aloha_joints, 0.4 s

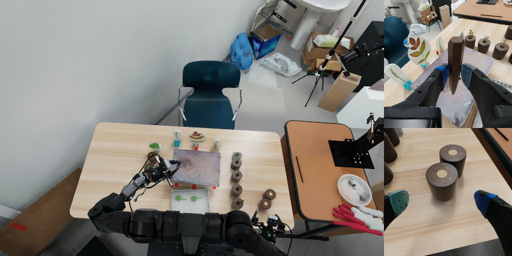R joints -36 47 -23 60 62 5 49, 143 -386 78, 89 -19 -41, -20 -98 1, 88. L joints -20 -62 48 103 -41 -19 -6, 312 73 260, 55 -79 -27, -83 -54 -13, 17. Camera -124 15 1309, 52 0 -85, 4 -100 2
[-0.348, -1.090, 0.840, 1.791, -0.719, -0.331, -0.100, 0.19, -0.624, 0.816, -0.400, 1.040, 1.081, 0.082, 0.852, 0.95]

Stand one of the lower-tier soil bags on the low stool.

[-0.348, -1.090, 0.840, 1.791, -0.719, -0.331, -0.100, 0.00, -0.302, 0.712, -0.476, 0.720, 0.999, 0.206, 0.778, 0.95]
